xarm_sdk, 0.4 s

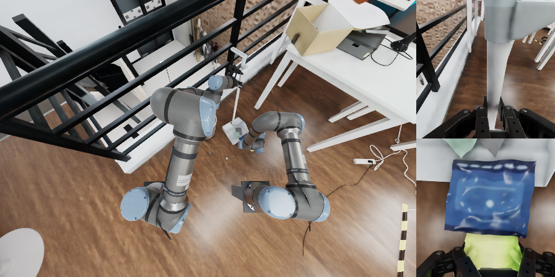R 461 -472 11, -1 0 -100, 55 -84 0, 71. L 752 -242 614, 52 -64 -56, -70 -70 14, 21. Camera 78 -7 1322, 33 0 -94, -1 -100 0
right.set_servo_cartesian([460.6, -471.8, 11.0, -179.8, 0.4, 33.1])
right.set_gripper_position(692)
left.set_servo_cartesian([752.2, -242.0, 613.5, 166.3, -54.7, -34.1])
left.set_gripper_position(199)

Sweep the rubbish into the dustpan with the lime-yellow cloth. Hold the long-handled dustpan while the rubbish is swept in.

right.set_servo_cartesian([492.1, -452.7, 12.0, -179.8, 0.4, 32.5])
right.set_gripper_position(592)
left.set_servo_cartesian([752.2, -241.9, 613.3, 166.3, -54.7, -34.1])
left.set_gripper_position(4)
